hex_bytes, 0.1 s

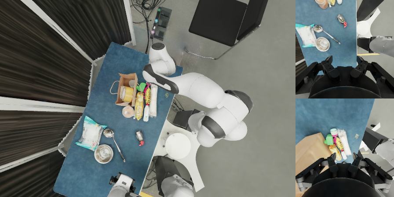R 42 1232 197, -3 89 -45, 94 -13 -31, 62. L -136 1113 -383, 1 100 -1, 90 -1 -43, 85. Camera 1422, 0 100 8, 100 0 0

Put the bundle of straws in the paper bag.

86D8098B37FB7BD77045D800800800800800800003
